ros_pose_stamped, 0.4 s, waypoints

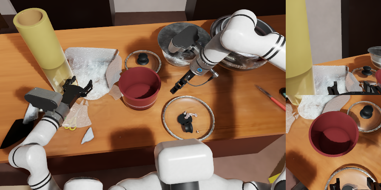R 383 -44 205, 21 24 -95, 70 -71 -3, 62. L 432 317 183, 93 -27 -25, -29 -96 -4, 62. Camera -60 102 816, 55 -2 -83, -4 -100 0
right_pose: {position: {x: 0.3831, y: -0.0440, z: 0.2046}, orientation: {x: -0.914, y: -0.371, z: -0.145, w: 0.075}}
right_gripper: {position: 0.0615}
left_pose: {position: {x: 0.4317, y: 0.3169, z: 0.1832}, orientation: {x: 0.779, y: -0.127, z: 0.609, w: 0.071}}
left_gripper: {position: 0.0620}

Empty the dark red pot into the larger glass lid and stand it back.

right_pose: {position: {x: 0.3544, y: -0.0590, z: 0.2199}, orientation: {x: -0.917, y: -0.377, z: -0.121, w: 0.056}}
